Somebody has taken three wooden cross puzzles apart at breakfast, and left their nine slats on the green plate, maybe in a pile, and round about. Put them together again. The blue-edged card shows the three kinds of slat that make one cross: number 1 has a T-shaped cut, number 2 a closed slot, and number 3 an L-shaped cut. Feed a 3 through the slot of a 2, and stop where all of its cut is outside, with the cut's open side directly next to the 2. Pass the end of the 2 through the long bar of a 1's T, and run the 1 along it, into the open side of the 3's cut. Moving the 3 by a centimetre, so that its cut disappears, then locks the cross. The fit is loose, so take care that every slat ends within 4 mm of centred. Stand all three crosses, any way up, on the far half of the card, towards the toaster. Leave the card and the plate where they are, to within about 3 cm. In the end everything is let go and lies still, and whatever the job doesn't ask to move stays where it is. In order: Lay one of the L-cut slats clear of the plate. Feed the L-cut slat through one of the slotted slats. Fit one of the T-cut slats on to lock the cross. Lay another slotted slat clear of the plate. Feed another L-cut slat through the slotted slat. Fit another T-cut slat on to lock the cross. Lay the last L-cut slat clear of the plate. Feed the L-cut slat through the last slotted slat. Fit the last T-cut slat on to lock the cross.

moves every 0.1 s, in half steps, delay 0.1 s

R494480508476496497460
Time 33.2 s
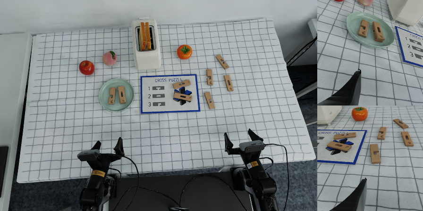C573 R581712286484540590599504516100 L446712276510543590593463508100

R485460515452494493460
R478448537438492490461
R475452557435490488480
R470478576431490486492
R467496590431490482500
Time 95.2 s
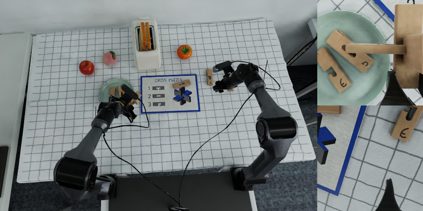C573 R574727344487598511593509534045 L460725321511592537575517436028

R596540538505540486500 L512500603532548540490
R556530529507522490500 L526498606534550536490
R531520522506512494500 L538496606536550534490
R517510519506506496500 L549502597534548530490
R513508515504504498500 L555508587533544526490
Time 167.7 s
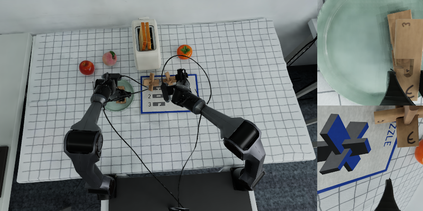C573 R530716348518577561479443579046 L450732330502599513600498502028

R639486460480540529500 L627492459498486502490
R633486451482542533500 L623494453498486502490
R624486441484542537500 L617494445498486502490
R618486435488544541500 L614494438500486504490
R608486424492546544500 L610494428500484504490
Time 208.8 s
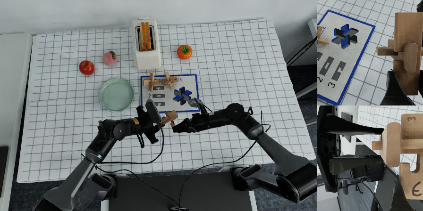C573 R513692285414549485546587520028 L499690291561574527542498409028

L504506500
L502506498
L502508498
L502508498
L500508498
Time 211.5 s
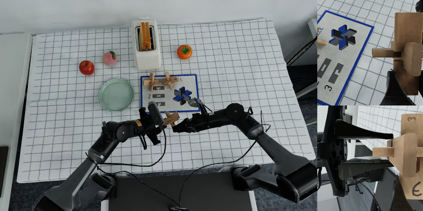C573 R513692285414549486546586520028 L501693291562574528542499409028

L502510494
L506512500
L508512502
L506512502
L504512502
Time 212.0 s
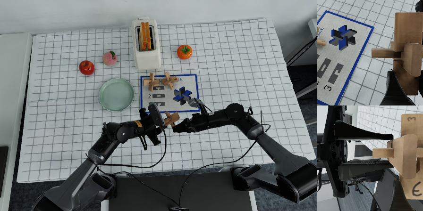C573 R514692285414549486546586520028 L501693290562573528542499409028

L504512500
L504512500
L504512500
L504510500
R498494498 L502508500
R498492498 L502504500
R498492498
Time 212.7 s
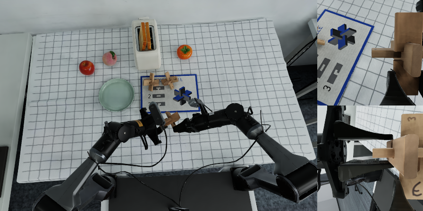C573 R514693285415550486547586519028 L502694291562574528542498409028

R496492498
R496492498
R496492496
R498494498 L494494498498500498490
R498494498 L490486497
R498494498 L490488497
R498494498 L492488496
R500496498 L490484495
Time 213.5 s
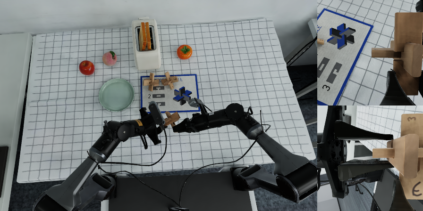C573 R514693285414550486547586519028 L502694291562574526542497409028

L486476495
L484476497
L484478499
R502504502 L490484499
R504508504 L494490500
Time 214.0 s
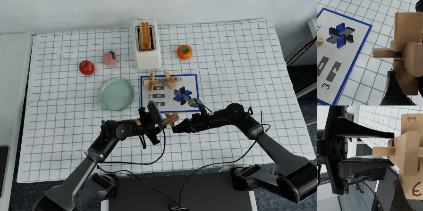C573 R513691284414548484545587520028 L501692290562574525542496409028

R504508506 L496492498
R504508506 L498494498
R504508504 L496494500
R502506504 L496494500
R502506504 L496494500
R502506502 L496494500
R502506502 L496494500
R502506502 L496494500
R502504502 L496494500
R502504502 L496494498
R502504502 L496494498
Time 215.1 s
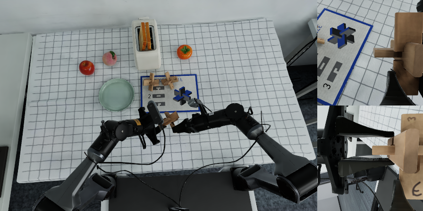C573 R513691284414549485545587520028 L500692290562574526542497409028

L498496500
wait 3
L502502500
L506508500
L506508502
L504508506
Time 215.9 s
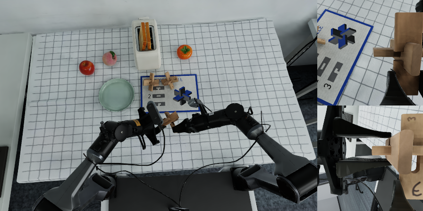C573 R513692285414549485546587520028 L500692290562574527542497409028

L504508506
L504510508498500502490
L504510502
L504510498
L502510496
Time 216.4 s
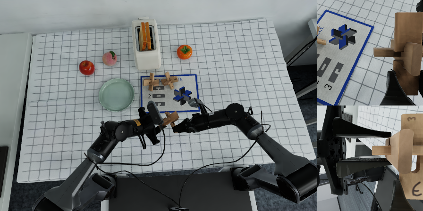C573 R513692285414549485546586520028 L501692291562574527542498409028

L502512494
L503512490
L501512488
L504512492
L506512500
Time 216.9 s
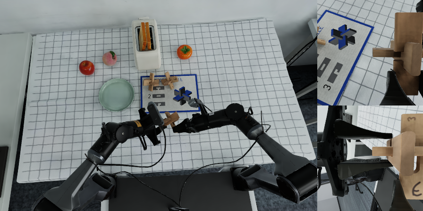C573 R513692285414549485546586520028 L501693290562573528543498410028

L506512502
L506512502
L506512502
L506510502
L504510502
L504510502
L504510502
L504510502
R498496498 L504506500
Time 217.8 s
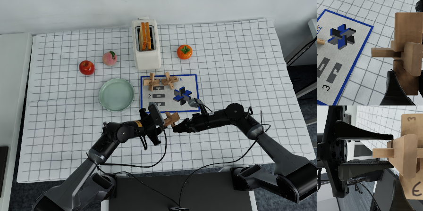C573 R514693285415550485547586520028 L502694290562573527543498410028

R498494498 L502504500
R496494498 L500504498
R496494498 L500504498
R496494498
R496494496
R498494498 L496494498496500500490
R498494498 L490486497494498498490
R498496498 L490488499494498496490
R498496498 L492488500
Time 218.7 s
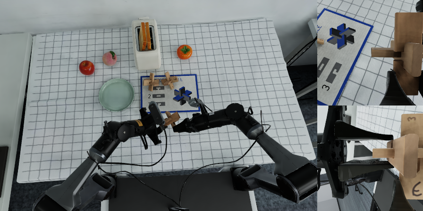C573 R514693285414550486547586519028 L502694290562574526543496410028

L490484499
L486476497
L486476501
L486476503
R504504502 L490482503
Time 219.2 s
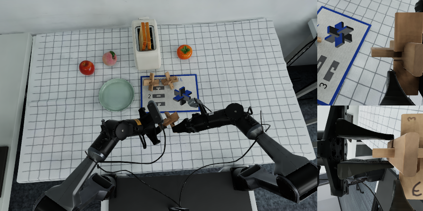C573 R513692284414549485546587520028 L501693290562575524542493410028

R504504502 L494486502
R504504502 L496490502504496498490
R504504502 L498492502504496498490
R504504502 L496490504504496498490
R502504502 L496490504504496498490
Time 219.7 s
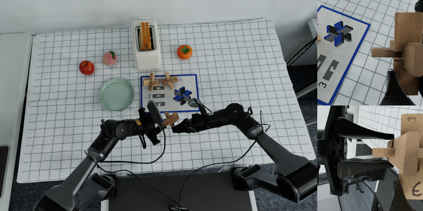C573 R513692284414549485545587520028 L501693290562575524543493410028

R502504500 L494492504
R502504502 L494492504
L494490504
L494492504
L496492502
L496494502
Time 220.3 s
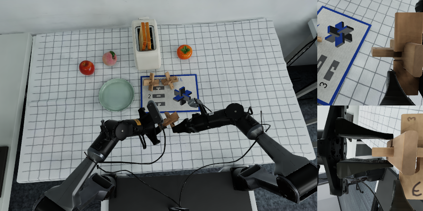C573 R513692284414549485545587520028 L501692290562574524543494410028

L498496500
hold
hold
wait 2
L502504502504502500490
L506508502508502502490
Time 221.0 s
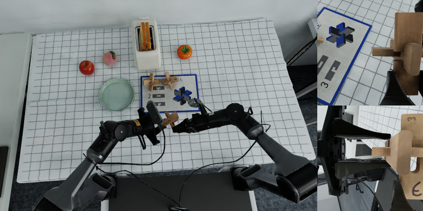C573 R513692284414549485546587520028 L500692290562574525544494410028

L506510504506502502490
L504508506
L504508506500504504490
L504508508500504506490
L504508502
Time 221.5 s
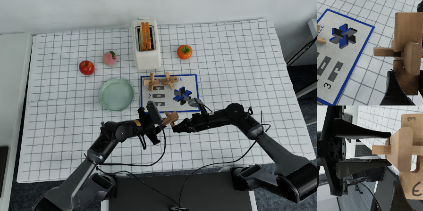C573 R513692285414549485546586520028 L500692291562574528544497410028

L504508498
L504508492
L505508490
L505510488
L503510484
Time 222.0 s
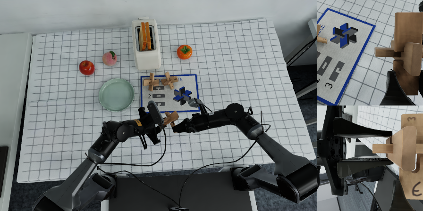C573 R513692285414549485546586520028 L501693291561574528544498410028

L507510490
L508512496
L510512499
L508512498
L508510498
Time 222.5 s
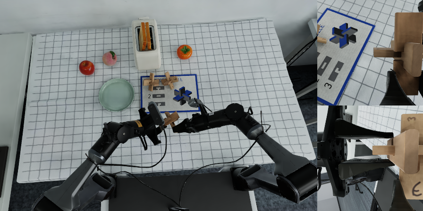C573 R513692285414549485546586520028 L501693291561574528544498410028

L506508498
L506508498
L506508498
L506508498
L506506498
R498496500 L504504498
R498496500 L502502498
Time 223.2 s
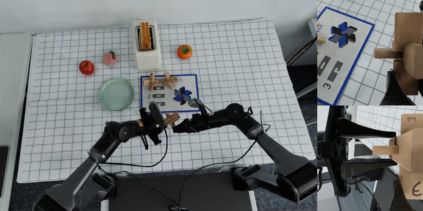C573 R514693284415550485547586520028 L502695291560575527544498410028

R498496500 L500498498
R500496502 L500496498
L500496498
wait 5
L506506504
L510514507
L510516505500500498490
L510518503500498496490
L508520498500498494490
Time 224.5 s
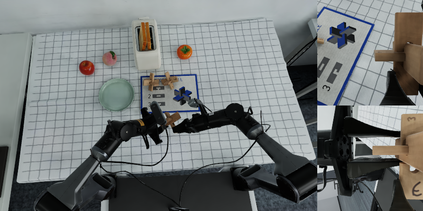C573 R513692284414549485546587520028 L502696291561575527542498409028

L509516490
L509512484
L505506488
L500504492
L498502492
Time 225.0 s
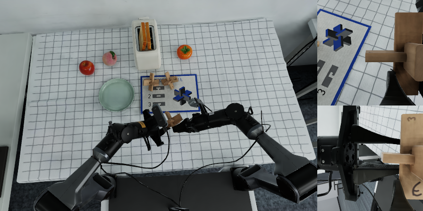C573 R513692285414549485546587520028 L504697290562573527542498409028

L501502490
L501500486
L501502488
L501502490
L501502490
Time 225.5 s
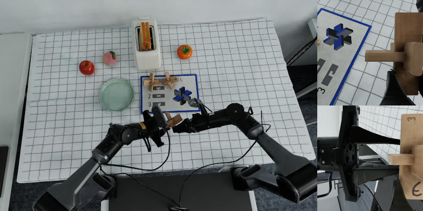C573 R513692284414549485546587520028 L504697289562574528543498410028

L501502490
L500502492
L500502492
L500502492
L500502492
L500502494
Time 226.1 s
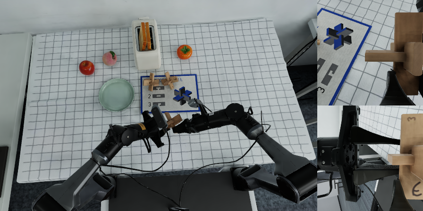C573 R513692284414549484545587520028 L504697289562573528544498410028

L500502496
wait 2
L502502498500500500514
L500500500500500500512
L500500500500500500510
L498500504
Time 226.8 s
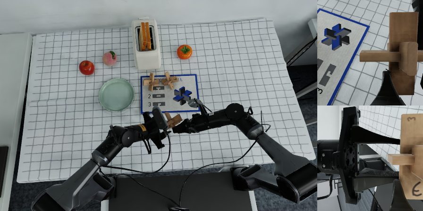C573 R513692284414549484546587520028 L505697288562573528543498410039

L498500506
L498500506
L472476492
L447454481
L423444482500492500506
R498500496 L410446495502486500506
R511528513511494487490 L394472526504466500500
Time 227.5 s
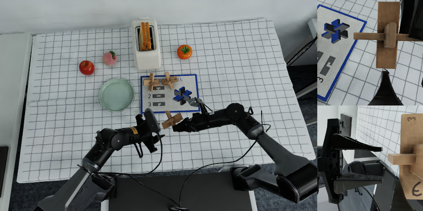C573 R514692286414550487547586520028 L496691283562574526543495410043

R524556535526494471490 L385498546506452500500
R539576558536492460490 L377520551506442500500
R548582573543492454490 L373532547504438502500
R552578579545490454490 L370532539506434500500
R555572581545490454490 L366530530508432500500
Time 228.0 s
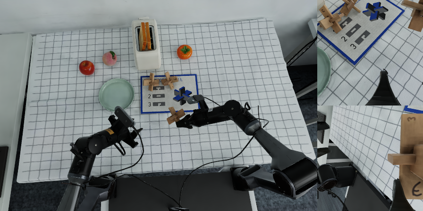C573 R519703294426567494561570537028 L473693289549575545571496430044

R557568581543488454490 L365532518508430500500
R561566584543488454490 L365532510508430502500
R563562584541484454490 L366534496508428502500
R567558586541480452490 L367536486508428502500
R565548586541478454490 L371538473506428502500
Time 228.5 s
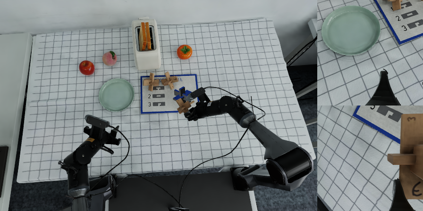C573 R531717309450586509573537558028 L447702289521574564596497471044

R563540588543474454490 L376540465506428504500
R559528588543472456490 L415524477506450504500
R555518589542470458490 L452508491506472504500
R549512589542468458490 L478496503506490504500
R545508591544466460490 L484494505504494504500
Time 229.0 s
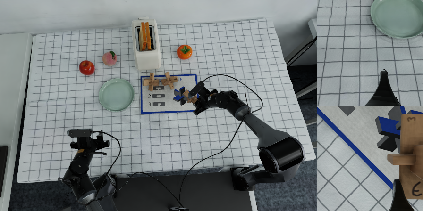C573 R543724325473593526566498575028 L431708283498573568600498505044

R537506592544464460490 L486494505504494504500
R529502596544464462490 L486496505504494504500
R516498599544462466490 L488496503502496502500
R508492599544460468490 L492498502
R501498590542462472490
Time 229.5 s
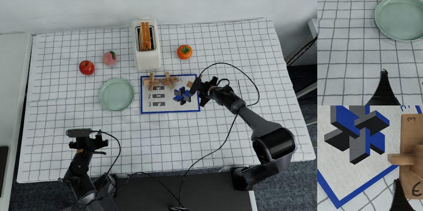C573 R550727342486588546541462583028 L429707284495572570600500507044

R493504582539464476490
R491520554527476486490
R492530532514486493490
R493530516508494498490
R496530506
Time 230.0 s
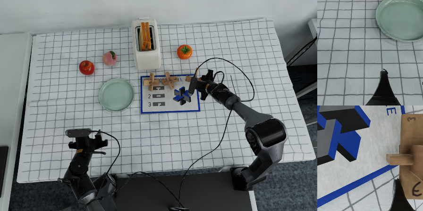C573 R550731354488580559519443580028 L429707284495572570600500507044

R496520502
R496512500
R490506497499500484490
R484502495496500468490
R478498497497500454490
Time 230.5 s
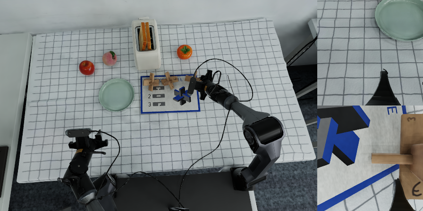C573 R549732356490578561518441579028 L429707284495572569600500507044

R476494497497500448490
R478496497497502448490
R480498497497502446490
R480498497495502446490
R480498497495500444490
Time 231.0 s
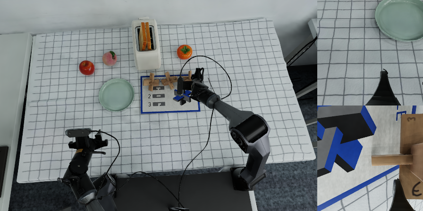C573 R544730356516578560498439580028 L429707284495572570600500507044

R488502495496500460490
R498506496497500476490
R502508496499500488490
R504508496500500492490
R504508496500500494490
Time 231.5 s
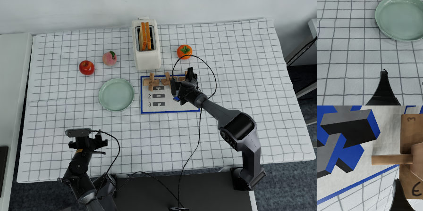C573 R541729356529575559487442580028 L429707284495572570600500507044

R504508496
R506508496
R506508496
R506506496
R504506496
